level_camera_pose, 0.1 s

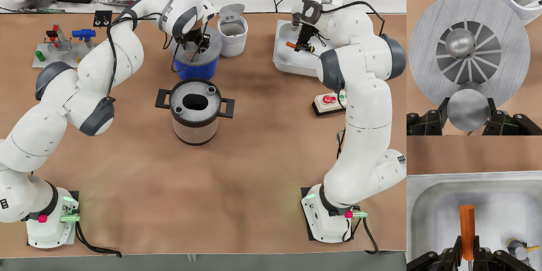R 449 1147 983, -16 99 2, 18 1 98, 19. L -25 1024 866, 3 99 13, 98 0 -21, 55. Camera 1250, 2 91 42, 100 -2 0
R612787496484599502518501598019 L494756467503599513598500479055

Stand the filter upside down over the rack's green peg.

R612792496495600501518500598000 L494756467502599513598500479015
